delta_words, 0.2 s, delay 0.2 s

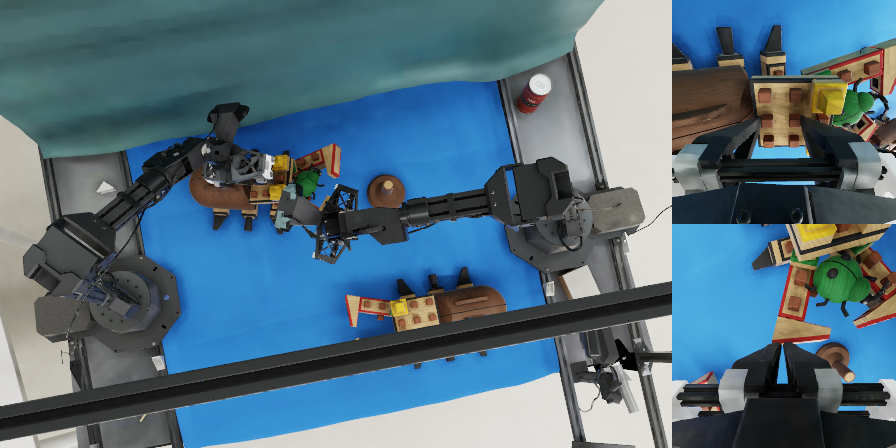R -18 1263 265, -15 97 21, 31 -16 94, 0. L -169 1284 368, 44 90 -1, 90 -44 -6, 45. Camera 1399, 0 98 21, 100 0 0

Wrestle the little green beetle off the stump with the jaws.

R left 11 near 12 tipaway 2 cw 3 tipleft 1 L right 4 down 1 near 6 cw 1 close 45
